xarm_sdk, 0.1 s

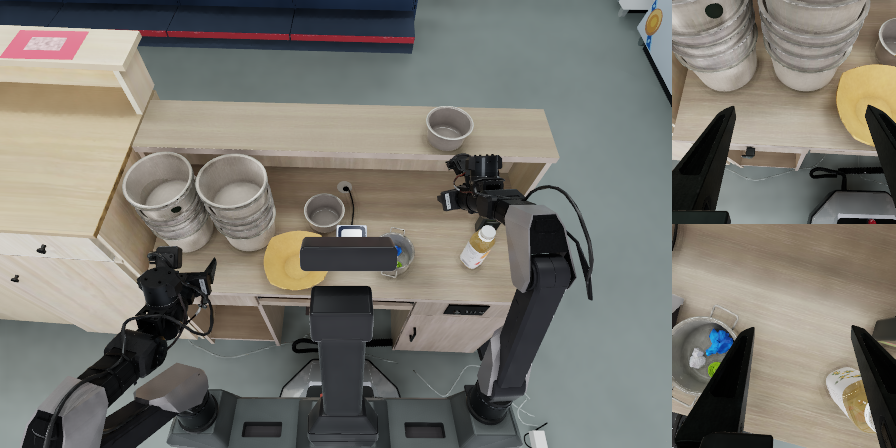R 454 -299 275, 64 13 -75, 23 -97 2, 56. L 240 323 338, 89 -1 -46, 0 -100 2, 80. Camera -154 16 1130, 52 -1 -85, -2 -100 0
right.set_servo_cartesian([453.7, -299.4, 274.8, 178.1, -41.1, 14.5])
right.set_gripper_position(453)
left.set_servo_cartesian([239.7, 323.5, 338.1, 177.7, -62.6, 1.9])
left.set_gripper_position(639)

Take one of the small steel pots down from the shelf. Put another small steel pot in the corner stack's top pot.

right.set_servo_cartesian([470.5, -307.6, 295.4, 179.7, -43.4, 9.6])
right.set_gripper_position(442)
left.set_servo_cartesian([255.4, 311.3, 330.8, 177.2, -60.8, 1.6])
left.set_gripper_position(634)
